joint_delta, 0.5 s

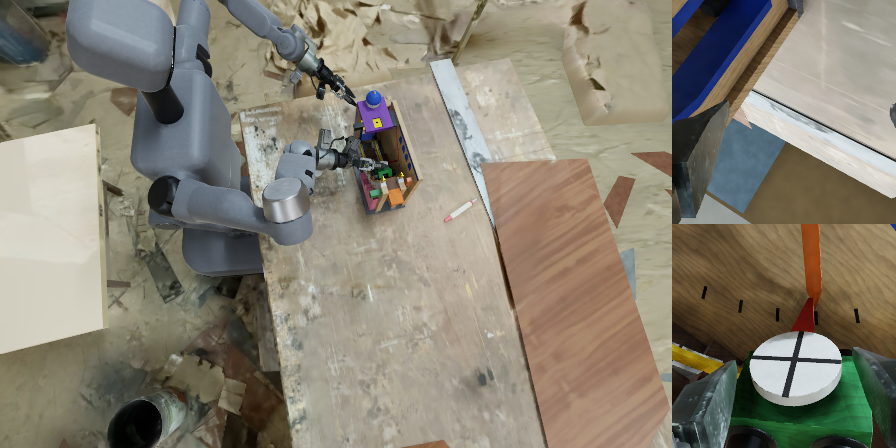R joints -125 -70 75 119 107 -14 71, 578 -47 144, 91 4 -40, 35 -59 73, 61. L joints -52 -7 96 -125 51 -9 24, 517 232 125, 73 -35 -58, 2 86 -50, 79. Camera 379 -507 1088, 3 26 -96, 100 -8 1

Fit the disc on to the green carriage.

R517514509561519510538501 L500500500500500500500499
